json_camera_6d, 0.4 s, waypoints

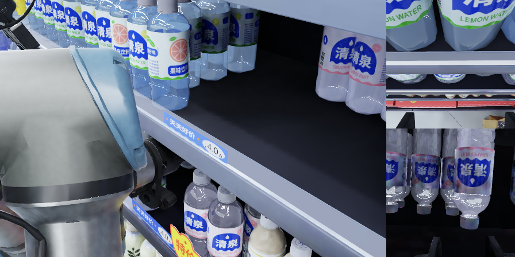R 37 14 850, 72 -26 64, -69 -26 67, 46. L -348 -158 920, 36 64 67, 62 38 -69, 88. Camera 595, 0 -88 -47
{"right": {"position": [0.037, 0.014, 0.850], "rotation": [0.012, 0.930, 0.367, -0.691, -0.258, 0.675], "gripper": 0.046}, "left": {"position": [-0.348, -0.158, 0.920], "rotation": [0.697, -0.668, 0.261, 0.619, 0.375, -0.690], "gripper": 0.088}}

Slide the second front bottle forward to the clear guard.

{"right": {"position": [0.083, -0.002, 0.878], "rotation": [0.039, 0.936, 0.349, -0.708, -0.221, 0.671], "gripper": 0.066}, "left": {"position": [-0.348, -0.158, 0.920], "rotation": [0.697, -0.668, 0.261, 0.619, 0.375, -0.690], "gripper": 0.088}}
